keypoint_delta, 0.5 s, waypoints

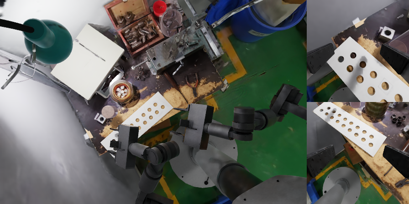R 93 920 -49, -60 79 11, 18 0 98, 94. L -191 963 -141, -62 78 6, 10 1 99, 94. Camera 1025, 0 100 3, 100 0 0

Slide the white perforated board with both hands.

R433557575500500500500500500 L500500500500500500500500500
